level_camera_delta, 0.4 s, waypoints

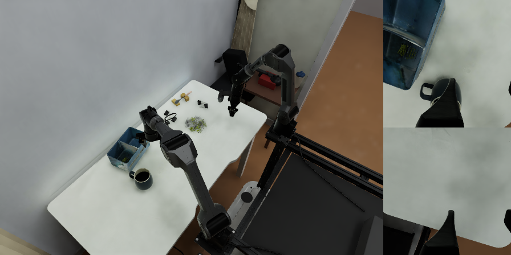R 236 996 955, -2 100 -3, 29 4 96, 69. L -181 951 681, -3 100 4, 100 3 -1, 69. Camera 1120, 0 77 64, 100 0 0

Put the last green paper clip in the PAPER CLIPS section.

done
